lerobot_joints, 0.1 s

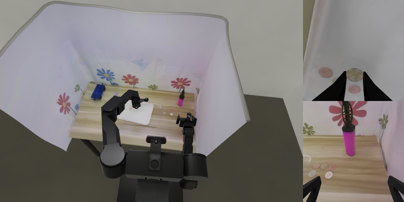R joints 2 5 -2 -113 -6 0 43, 443 -224 142, 93 2 -37, 1 -100 -2, 99. L joints 68 -18 -92 38 58 -48 -58, 557 179 28, -1 1 -100, -96 -28 0, 25. Camera -174 17 1329, 52 2 -85, 8 -100 2
{"right_j1.pos": 1.9, "right_j2.pos": 4.5, "right_j3.pos": -1.9, "right_j4.pos": -112.9, "right_j5.pos": -6.3, "right_j6.pos": 0.0, "right_j7.pos": 43.2, "right_grip.pos": 99, "left_j1.pos": 68.3, "left_j2.pos": -18.1, "left_j3.pos": -91.8, "left_j4.pos": 38.2, "left_j5.pos": 58.4, "left_j6.pos": -47.7, "left_j7.pos": -57.9, "left_grip.pos": 25}

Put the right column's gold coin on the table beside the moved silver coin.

{"right_j1.pos": 1.9, "right_j2.pos": 4.5, "right_j3.pos": -1.9, "right_j4.pos": -112.9, "right_j5.pos": -6.3, "right_j6.pos": 0.0, "right_j7.pos": 43.2, "right_grip.pos": 99, "left_j1.pos": 69.0, "left_j2.pos": -19.0, "left_j3.pos": -91.2, "left_j4.pos": 39.3, "left_j5.pos": 58.6, "left_j6.pos": -47.8, "left_j7.pos": -58.2, "left_grip.pos": 20}
